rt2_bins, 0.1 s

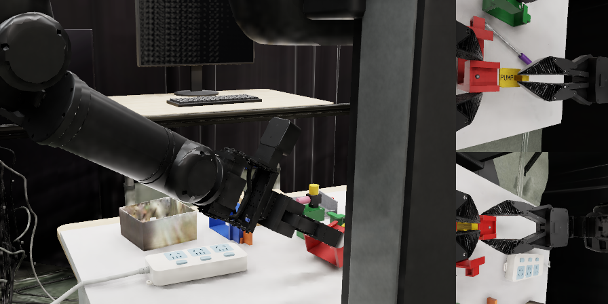R 149 -175 96, -11 89 -44, 99 13 2, 8. L 143 -120 59, 13 -87 -48, -99 -14 -1, 38. Camera -599 405 400, 89 -40 -21, -41 -91 0

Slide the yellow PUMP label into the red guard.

0 128 128 128 128 128 128 255 128 128 128 128 128 128 255
